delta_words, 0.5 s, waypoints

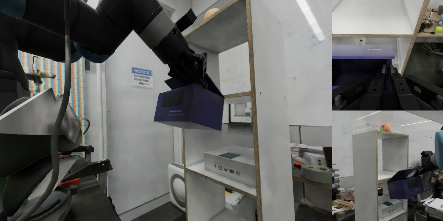R 98 -79 386, 63 63 45, 59 -1 -81, 5. Camera -56, 0 -3 100, 100 4 0

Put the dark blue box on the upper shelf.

R right 18 up 124 away 15 tipaway 5 tipright 7 close 5
